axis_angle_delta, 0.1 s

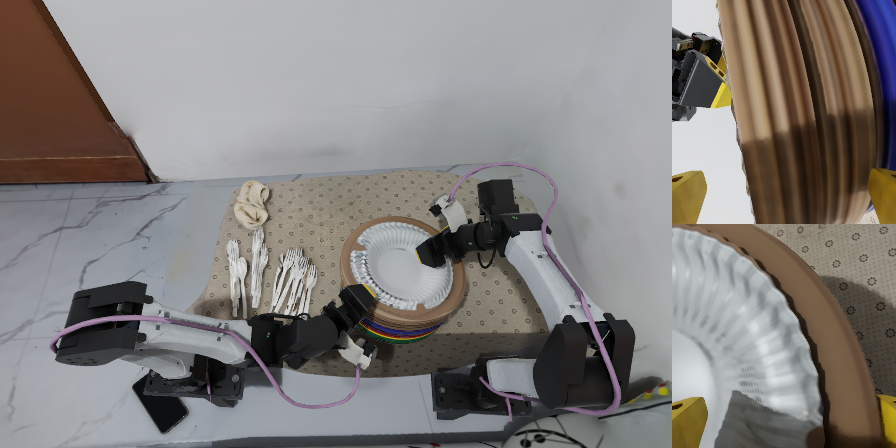R 285 -190 163, 28 56 -78, 67 -70 -26, 84. L 131 -35 166, 65 -68 -34, -19 29 -94, 84. Camera -159 19 965, 51 1 -86, 5 -100 2

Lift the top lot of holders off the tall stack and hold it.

right position: -1.1 0.5 0.6; rotation: 0.76 0.66 -0.01 1.5
left position: 0.5 -0.2 1.0; rotation: -0.90 -0.18 0.40 2.2; gripper: 8.4
